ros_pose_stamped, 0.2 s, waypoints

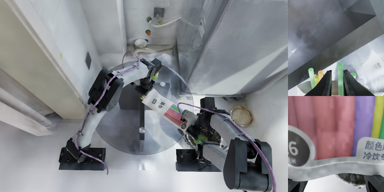R 145 -270 20, 8 11 -99, 79 -61 0, 71. L 351 -14 21, -1 0 -100, 82 -57 -1, 13. Camera -97 2 859, 45 -1 -89, 1 -100 2
right_pose: {position: {x: 0.1447, y: -0.2701, z: 0.0196}, orientation: {x: -0.895, y: -0.442, z: -0.059, w: 0.030}}
right_gripper: {position: 0.0705}
left_pose: {position: {x: 0.3512, y: -0.0142, z: 0.0209}, orientation: {x: -0.887, y: -0.461, z: 0.004, w: 0.004}}
left_gripper: {position: 0.0132}

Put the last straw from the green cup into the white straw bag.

right_pose: {position: {x: 0.1447, y: -0.2700, z: 0.0196}, orientation: {x: -0.895, y: -0.441, z: -0.060, w: 0.029}}
right_gripper: {position: 0.0702}
left_pose: {position: {x: 0.3617, y: -0.0006, z: 0.0397}, orientation: {x: -0.897, y: -0.441, z: 0.013, w: -0.016}}
left_gripper: {position: 0.0000}
